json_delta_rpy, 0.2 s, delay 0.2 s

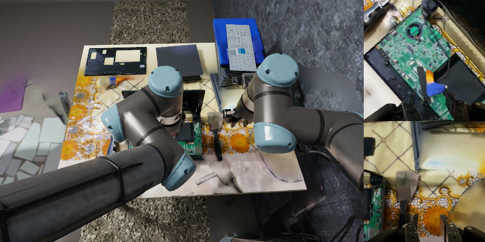R 417 -227 110, 14 -1 -99, -2 -100 1, 37. L 388 5 65, 0 0 -100, 74 -67 0, 50. Camera 78 -6 753, 48 -5 -87, -6 -100 2

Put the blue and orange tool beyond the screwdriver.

{"right": {"grip": 0.43}, "left": {"position": {"x": 3.1, "y": 0.3, "z": -1.6}}}
